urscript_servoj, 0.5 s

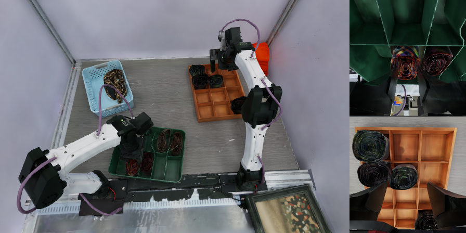R joints 5 128 123 -51 0 0, 541 -264 135, 55 5 -83, 8 -100 0, 85. L joints -47 76 53 -68 0 -38, 103 166 83, -2 2 -100, -16 -99 -1, 38. Camera -104 8 873, 46 -3 -89, -5 -100 1
servoj([0.0879, 2.2388, 2.1537, -0.8845, 0.0049, -0.0004]) # right
rq_move(8) # right
servoj([-0.8212, 1.3262, 0.9166, -1.1829, -0.0041, -0.6594]) # left
rq_move(146) # left

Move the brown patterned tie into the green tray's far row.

rq_move(5) # right
servoj([-0.7778, 1.3311, 1.2958, -1.5382, 0.0130, -0.6122]) # left
rq_move(182) # left
